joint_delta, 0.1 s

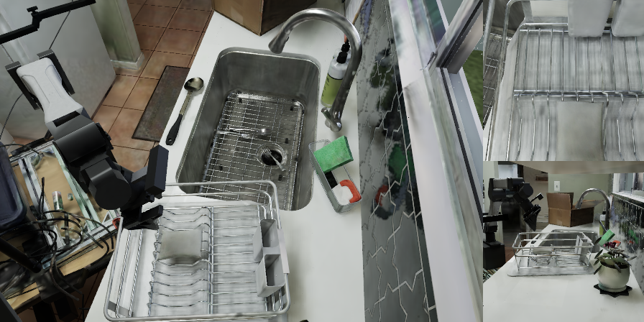R joints -87 122 123 -68 -30 -49, 78 -469 426, 51 -31 -80, -53 -85 -1, 74. Camera 36 -862 1093, 34 48 -81, 82 -57 0

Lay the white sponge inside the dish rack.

R488437477471481495499
